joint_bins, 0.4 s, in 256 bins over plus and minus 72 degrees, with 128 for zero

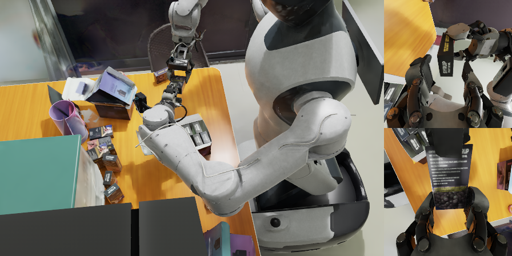R joints -110 33 98 -126 -7 -22 21, 330 -195 203, 16 50 -85, 96 -29 1, 55. L joints 5 -66 9 -84 -65 0 -43, 350 -127 231, -27 -88 -39, -7 -38 92, 50. Camera 353 634 1155, -4 -54 -84, -99 10 -1

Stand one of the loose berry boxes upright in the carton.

128 128 128 128 128 128 128 32 132 125 125 129 131 130 129 23
